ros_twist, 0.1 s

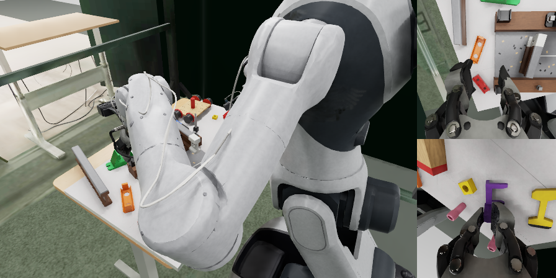R 279 -271 27, -20 35 -91, 47 -78 -41, 12. L 391 286 216, 48 -12 -87, -26 -97 0, 39. Camera -114 660 698, 44 -67 -60, -83 -55 0

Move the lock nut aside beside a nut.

right_twist: {linear: {x: 0.016, y: 0.001, z: 0.013}, angular: {x: 0.02, y: -0.03, z: 0.00}}
right_gripper: {position: 0.000}
left_twist: {linear: {x: 0.000, y: 0.000, z: 0.000}, angular: {x: 0.00, y: 0.00, z: 0.00}}
left_gripper: {position: 0.039}
